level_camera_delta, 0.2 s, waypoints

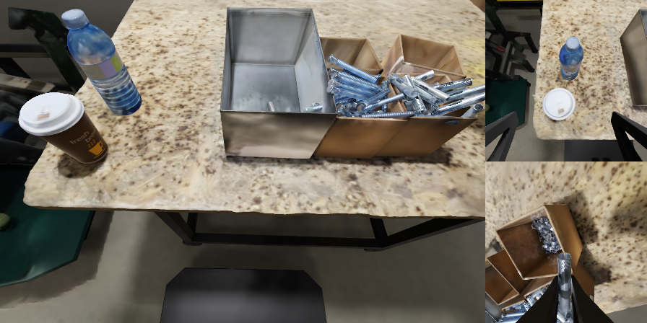R 433 188 354, -18 95 24, 72 29 -63, 13. L -274 85 207, 1 76 65, 100 0 -1, 99. Base. Camera 358, 2 85 52, 100 -2 0

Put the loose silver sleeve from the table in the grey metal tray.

R470500499500500500487 L500501500
